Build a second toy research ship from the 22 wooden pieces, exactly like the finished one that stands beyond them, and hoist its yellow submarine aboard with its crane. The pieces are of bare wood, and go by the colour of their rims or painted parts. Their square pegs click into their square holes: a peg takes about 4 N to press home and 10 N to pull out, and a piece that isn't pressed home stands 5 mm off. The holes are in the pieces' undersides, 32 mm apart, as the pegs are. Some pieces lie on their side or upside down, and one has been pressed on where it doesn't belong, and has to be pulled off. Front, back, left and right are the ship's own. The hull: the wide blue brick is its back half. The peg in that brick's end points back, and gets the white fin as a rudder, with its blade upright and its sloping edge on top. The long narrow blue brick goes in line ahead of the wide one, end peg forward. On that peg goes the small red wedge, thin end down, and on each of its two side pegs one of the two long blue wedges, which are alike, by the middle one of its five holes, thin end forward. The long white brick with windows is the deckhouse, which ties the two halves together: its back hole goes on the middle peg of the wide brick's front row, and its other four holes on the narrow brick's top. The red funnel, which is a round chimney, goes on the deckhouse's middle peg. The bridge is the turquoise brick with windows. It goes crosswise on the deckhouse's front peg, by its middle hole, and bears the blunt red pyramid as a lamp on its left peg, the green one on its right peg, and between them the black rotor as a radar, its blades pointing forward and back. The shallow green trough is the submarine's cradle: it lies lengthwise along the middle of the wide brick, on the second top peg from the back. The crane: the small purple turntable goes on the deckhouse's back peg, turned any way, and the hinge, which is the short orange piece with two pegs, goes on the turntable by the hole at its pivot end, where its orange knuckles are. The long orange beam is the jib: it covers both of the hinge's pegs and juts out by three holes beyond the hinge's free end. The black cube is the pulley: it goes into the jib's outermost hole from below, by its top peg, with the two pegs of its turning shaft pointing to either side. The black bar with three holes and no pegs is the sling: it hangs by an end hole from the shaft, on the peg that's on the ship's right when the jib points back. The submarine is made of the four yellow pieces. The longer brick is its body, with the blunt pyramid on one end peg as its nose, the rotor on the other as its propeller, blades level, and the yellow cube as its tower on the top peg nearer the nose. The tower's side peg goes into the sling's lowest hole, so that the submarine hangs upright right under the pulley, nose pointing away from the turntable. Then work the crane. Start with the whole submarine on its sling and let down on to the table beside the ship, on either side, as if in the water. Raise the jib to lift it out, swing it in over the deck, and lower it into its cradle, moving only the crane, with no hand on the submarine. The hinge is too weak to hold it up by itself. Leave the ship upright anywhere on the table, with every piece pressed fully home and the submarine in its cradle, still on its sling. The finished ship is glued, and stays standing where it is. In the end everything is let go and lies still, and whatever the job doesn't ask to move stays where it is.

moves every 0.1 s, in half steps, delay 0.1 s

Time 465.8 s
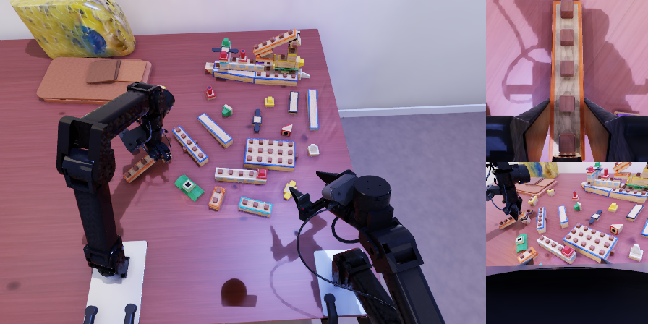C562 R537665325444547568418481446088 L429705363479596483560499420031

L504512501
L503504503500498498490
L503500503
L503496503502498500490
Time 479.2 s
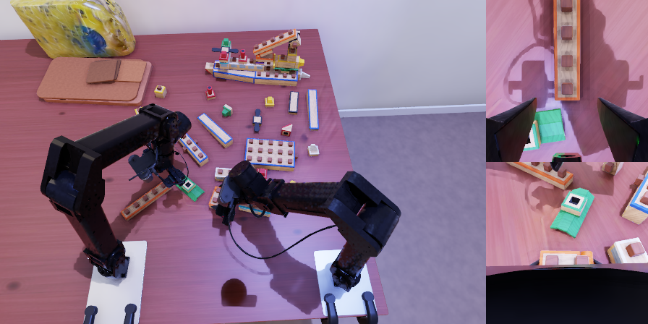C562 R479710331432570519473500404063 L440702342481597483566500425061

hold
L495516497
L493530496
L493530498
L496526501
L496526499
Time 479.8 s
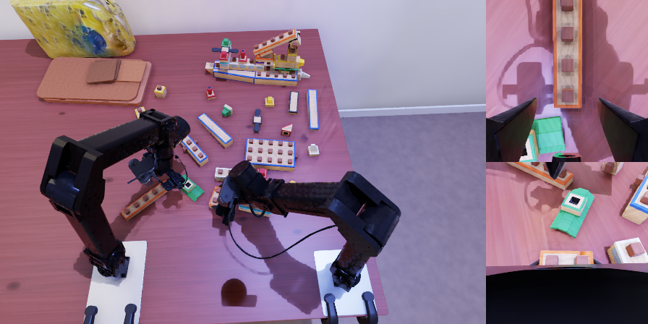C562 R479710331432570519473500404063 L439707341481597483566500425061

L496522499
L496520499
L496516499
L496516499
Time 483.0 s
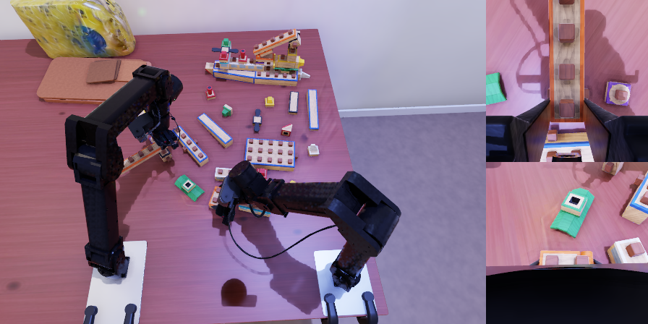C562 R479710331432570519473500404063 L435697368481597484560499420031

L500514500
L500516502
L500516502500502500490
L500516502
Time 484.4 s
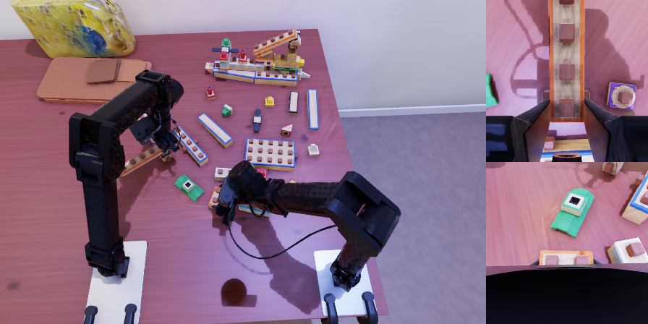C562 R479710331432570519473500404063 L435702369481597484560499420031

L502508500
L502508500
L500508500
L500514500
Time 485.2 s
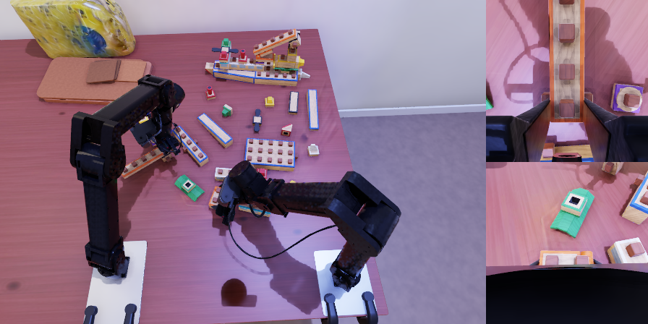C562 R479710331432570519473500404063 L435705368480597484559499420031

L504532499
L504532499
L504530499
L504518499
L502508500
L502504500
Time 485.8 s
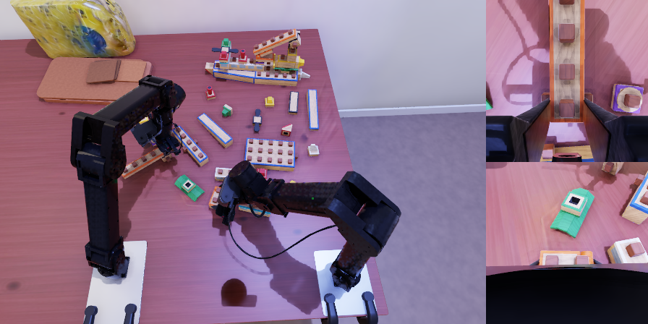C562 R479710331432570519473500404063 L435705368480597484560499420031

L500498500500500500490
hold
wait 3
R500470500 L500476500
R498440500 L500450498
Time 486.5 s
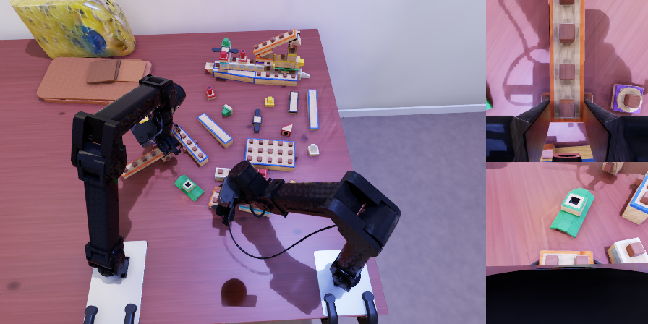C562 R480710331433572519472500404063 L435705368479596484560499420031

R471434516 L486440487506506499490
R441436536504500509490 L473444476511514495490
R432446542504502507490 L466450473513518495490
R455460526504502507490 L481470488510512498490
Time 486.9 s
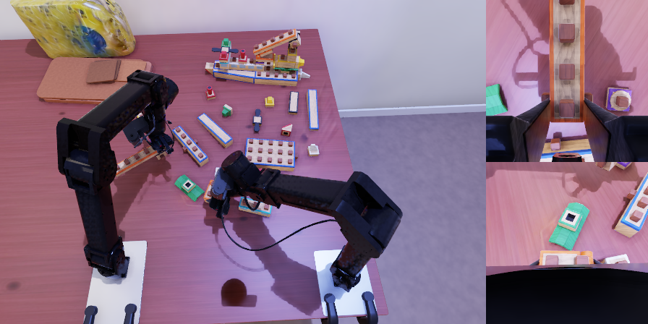C562 R474703335435573519472499404063 L432695364482598490555501416031

R452464529504502507490 L477474483512514497490
R437466537502502508490 L466474471513516495490
R425460546504502509490 L456464466517518494490
R446466532504502509490 L473474482513514495490
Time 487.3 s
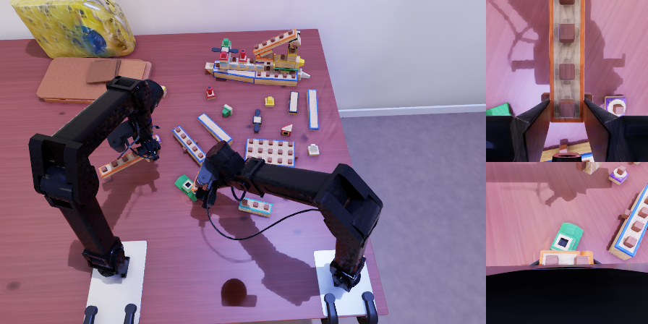C562 R464700341435574519471500404063 L425690358484599498547506412031

R446472532502502510490 L475476482513514495490
R434476539502502510490 L468474473515518494490
R425474546504502509490 L458464465517520494490
R446474532504502509490 L475474482513514495490
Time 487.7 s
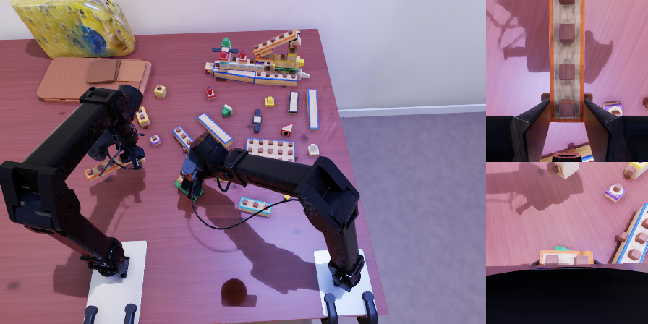C562 R454700347435573520470500405063 L418685352487599507540511409031

R446480530502500510490 L475476482513514495490
R436486539502500510490 L469472475515518494490
R426490543502502510490 L459464467517520494490
R448484530502502508490 L475474482514516497490
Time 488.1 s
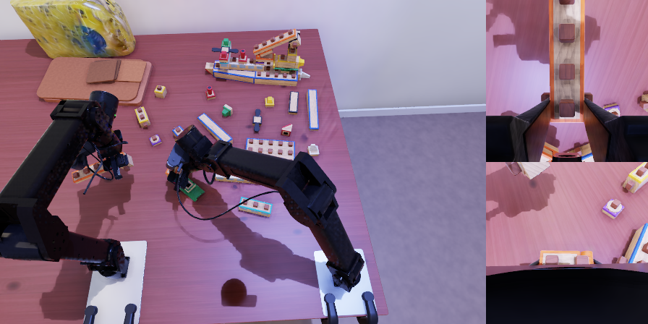C562 R444702353435573520470500405063 L412681346492599515532517407031

R455490526504502507490 L484480487512514497490
R453494526504500509490 L484480487511512495490
R455500526502500510490 L483478488512510497490
R462496522502502510490 L487482491510510498490
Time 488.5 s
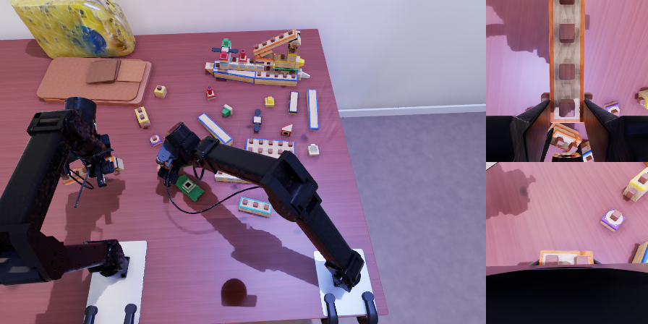C562 R438706357435573521470500405063 L408678342495598520527520406031

R471492516502502510490 L496488499506506499490
R480492509504500509490 L499492504506504499490
R484492508504500509490 L501492506
R484486508505500511490 L500492506
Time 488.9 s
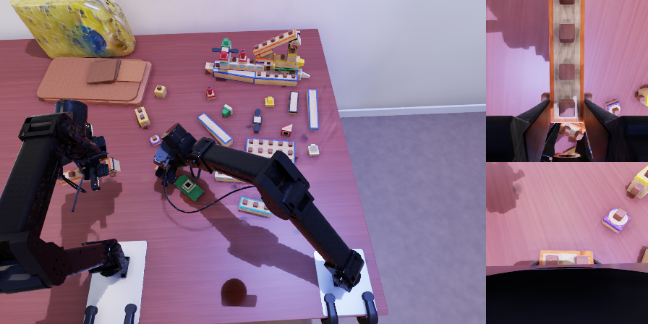C562 R436709358435574521469499405063 L407678341497598520525520405031

R485486508504500509490 L500492508
R484488508504500509490 L500492508
R484490508504500509490 L501494506
R485494508504500509490 L501494504
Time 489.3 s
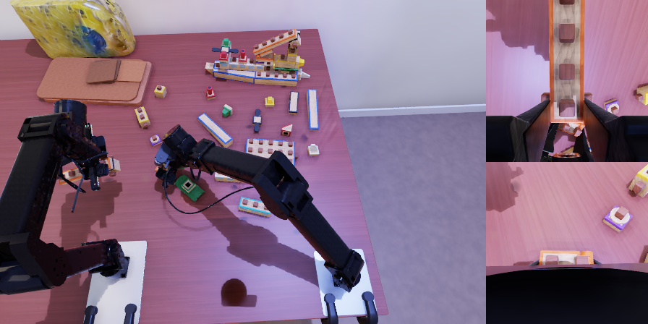C562 R436710359435573521469500405063 L407677342497598522525522406031

R489492505504500507490 L501496504
R491492504501500506490
R493492504
R492492502
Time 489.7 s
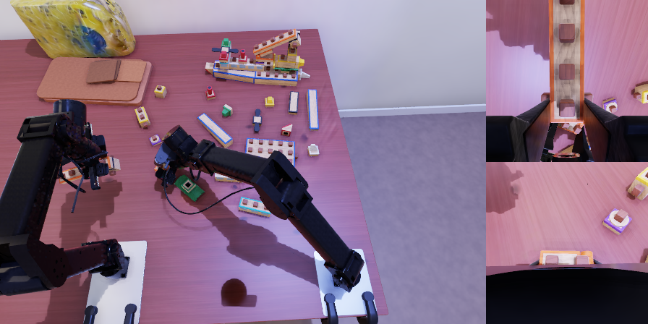C562 R435710359434572522469500405063 L407677342497597523524523406031

R492492502
R493492504
R493492504
R494494501
R494494501
R496494501
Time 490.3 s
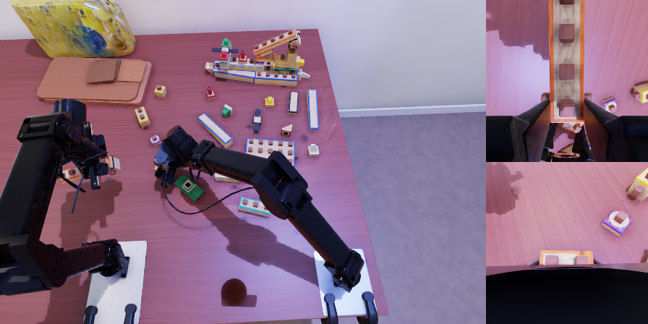C562 R435710359433571522469500405063 L407677342497597523524523406031

R496494501
R498494500
R498494500
R498494500
R498494500
R498496500
R498496500
R498496500
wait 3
R500498500500500502519
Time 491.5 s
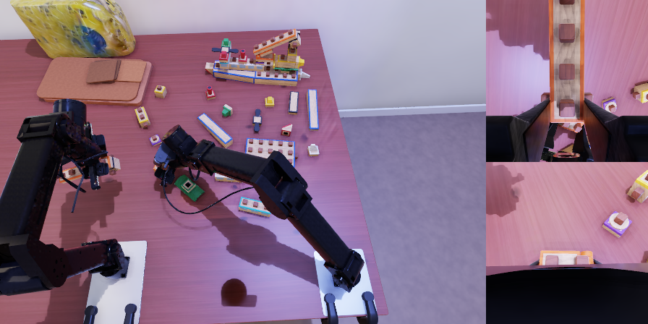C562 R434710359433571522469500405063 L407677342497597523524523406031

R500498500500500500519
R502500500500500500515
hold
hold
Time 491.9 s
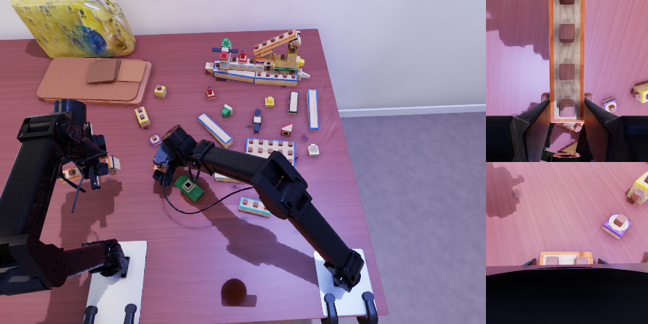C562 R434710359432570522469500405081 L407677342497597523524523406031

hold
hold
R519484493 L504504499500510502490
R538466486 L507506496501518504490
R554456484500504500500 L509510494500526506490
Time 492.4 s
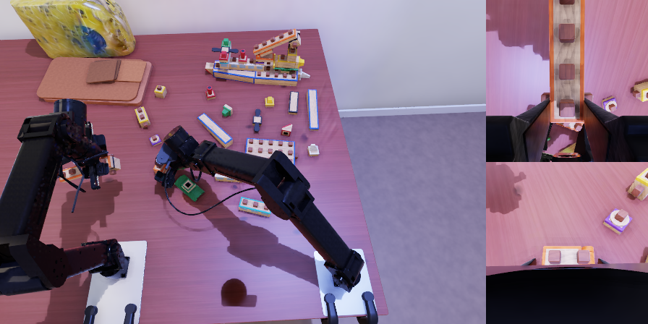C562 R437707357433571521469499405081 L408677342497597524520524405031

R565462488502508500500 L511512493500530506490
R567474487500510500500 L509512494500532508490
R567478487500510500500 L509510494502532508490
R569478489502512500500 L509510494502532508490
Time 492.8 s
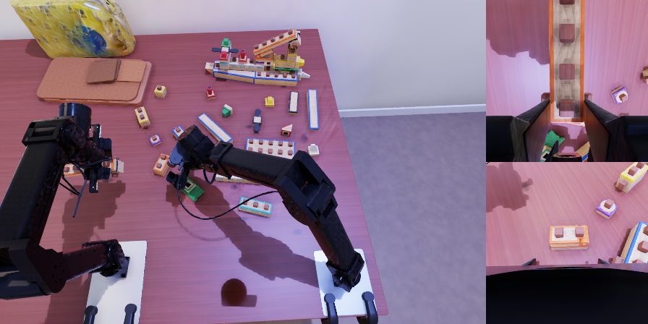C562 R450701353434571523465498406081 L410679341498597524501524403031

R569476489502512500500 L511510493500532506490
R569476489502512500500 L511510495500532506490
R569476487502512500500 L511512493502532508490
R569478487502512500500 L509512494502530508490
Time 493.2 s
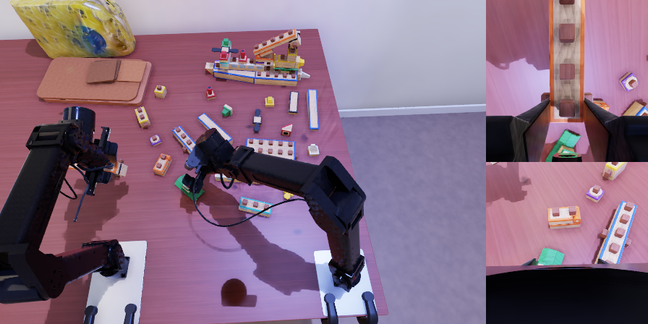C562 R464696349436571528459499409081 L412681340499597525482524405031

R569478487502510500500 L509510496502530508490
R571478488502510500500 L509510496502532508490
R571478486502512500500 L509510494502532508490
R572480484500512500500 L509510496502532508490
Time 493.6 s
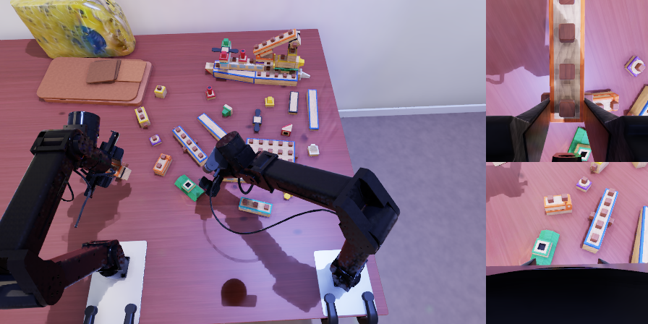C562 R477691345437570532454499411081 L414682339500597526464524410031

R572480484500512498500 L509510496501532506490
R572480484500510498500 L509510496501530506490
R574482481500510498500 L511510495502530508490
R574482481500510498500 L511510495502532508490
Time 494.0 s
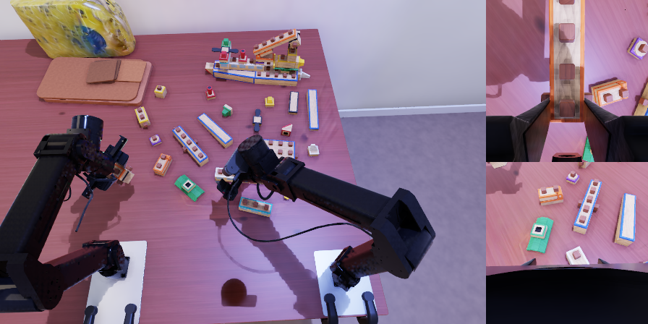C562 R490687341439570536448499414081 L416684338501597526447523418031

R571480480500508498500 L509510496502532508490
R571480478500508498500 L509510496502532508490
R571482478500508498500 L510510498502532508490
R571484478499508496500 L510510498502530508490
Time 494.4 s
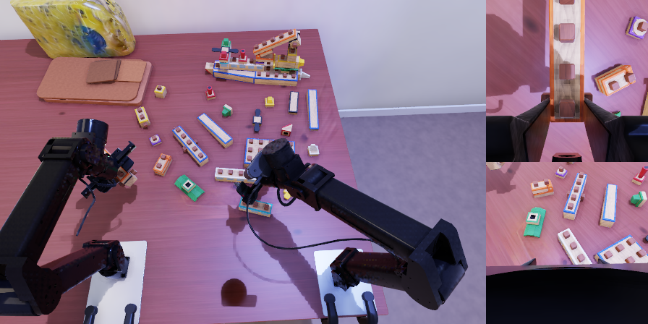C562 R504682337441570541443499418081 L417686337502597526431520430031

R573482477499508496500 L510510498501530506490
R572482476498506499500 L509510496501532506490
R570484476498506499500 L511510495503532505490
R570484474497506497500 L511510495504532507490
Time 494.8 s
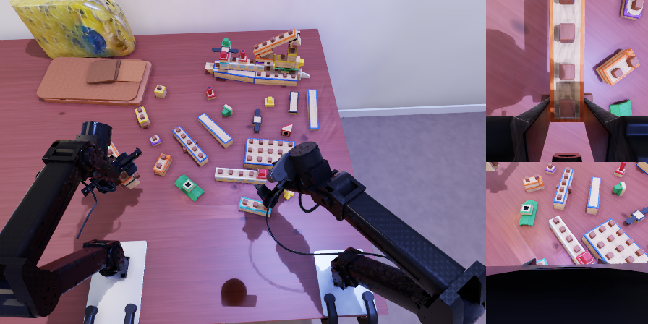C562 R518678334443570544438499422081 L419688336503597526419517444031

R572482474499506496500 L512508497504532507490
R570482474500506498500 L510508498502530508490
R541490481 L506506500501520504490
R514496490 L508508498503526505490
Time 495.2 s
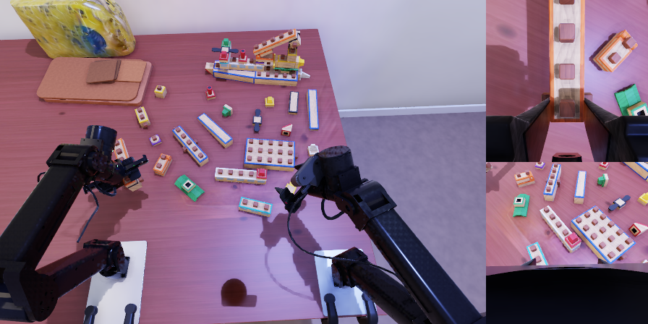C562 R529675330446570547434500425081 L421689335504597526410515459031

R501498496 L513514495504536507490
L517514494502544510490
L516514496502546510490
L516514496504546509490
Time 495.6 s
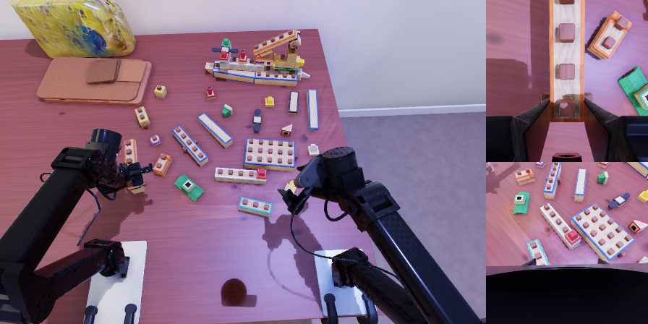C562 R530675330446571546434499424081 L423692334505597525402510482031

L515514494504546507490
L517514496504546507490
L517514496502546510490
L514516497502546510490
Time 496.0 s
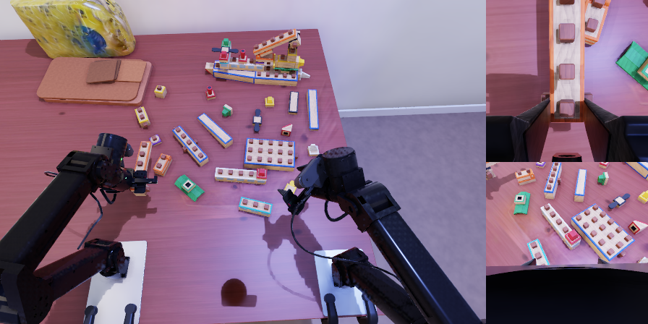C562 R530675329446570546435500424081 L426694332507597525401504510031

L508518498502544508490
L506518500503530503490
L505516503502516501490
L505516503502508500490
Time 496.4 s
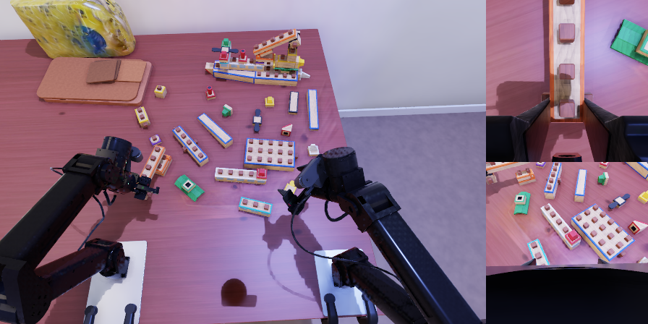C562 R530675329446570546435500424081 L426697332507597524404500528031

L504516501
L504516501
L505512503
L505508503
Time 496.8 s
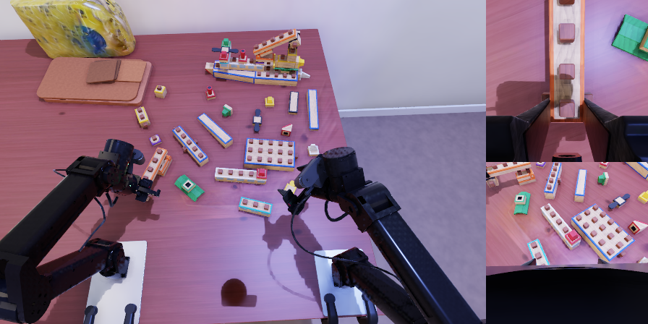C562 R530675329446570546435500424081 L427700332507597523405500530031

L504504501
hold
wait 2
L500502500502504500490
L498502500
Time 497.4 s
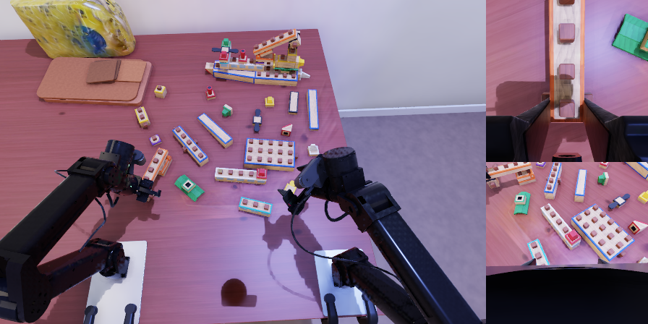C562 R530675329446570546435500424081 L427701332507597524405499531031

L498506500
L500508502
L502508501
L502508501
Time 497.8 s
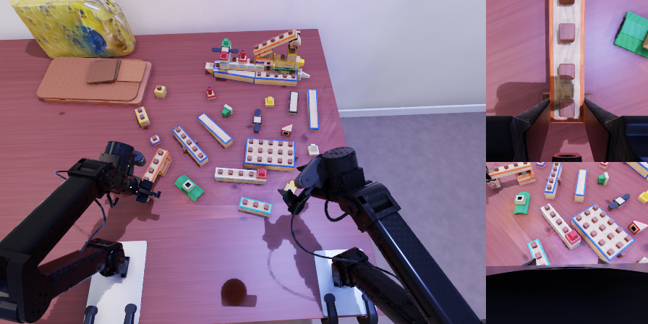C562 R530675329446570546435500424081 L426702332507597524405499531031

L502508500
L502510500
L502510500
L501512498
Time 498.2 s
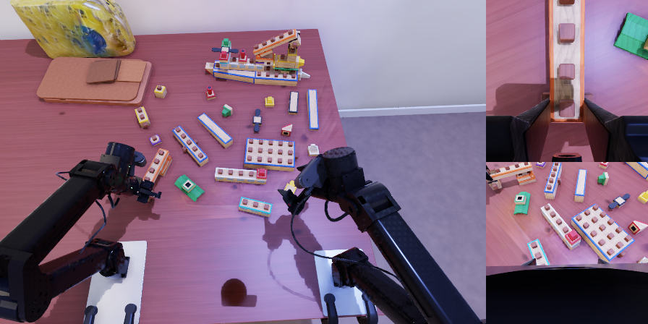C562 R530675329446570546435500424081 L427703332508597525405499531031

L502508500
hold
hold
hold
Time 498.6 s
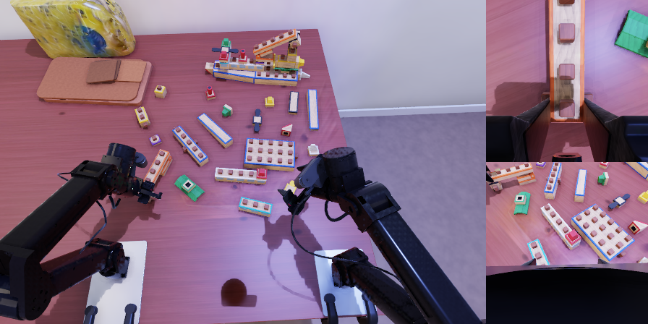C562 R530675329446570546435500424081 L427704332508597525405499532031

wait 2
L500502498500500498519
L500502498500500498519
L500502498500500498516
hold
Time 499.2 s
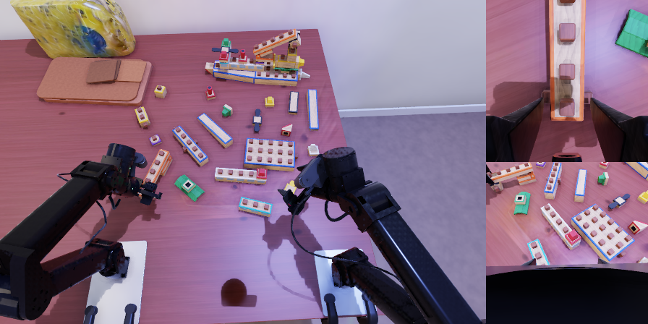C562 R530675329446570546435500424081 L427704332508597524405500531049

hold
hold
hold
R517512518500490500480 L500474494500502502500
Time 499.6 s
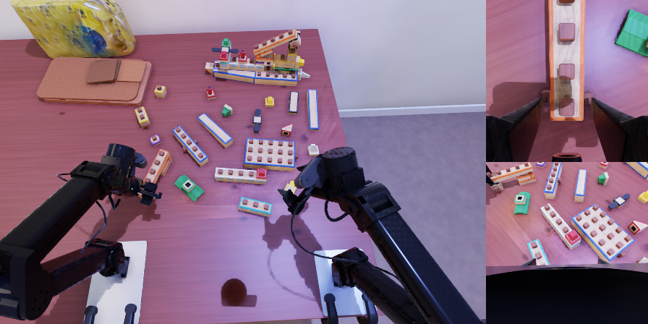C562 R530675329446570546435500424081 L427704332508597524405500532049

R532524537500480500480 L499446488
R538530546502472500490 L504450491502512508500
R539528548504468499500 L511474493499522513500
R538526546504468499500 L512486497499526513500
